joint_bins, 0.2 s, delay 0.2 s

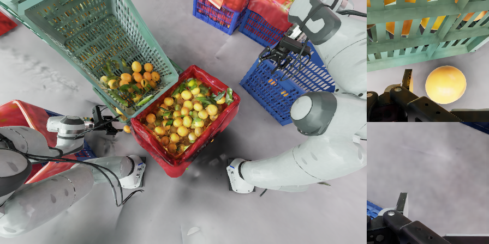R joints -6 20 -7 -82 13 81 11, 569 -447 330, -30 26 -92, 41 90 12, 87. L joints 9 -14 35 -166 -38 129 -52, 273 469 110, 20 -61 -76, -84 -51 19, 87. Camera 67 -2 915, 29 3 -96, 3 -100 -2

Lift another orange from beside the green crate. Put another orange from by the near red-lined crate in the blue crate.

132 131 131 125 134 129 141 255 128 128 128 128 128 128 128 255
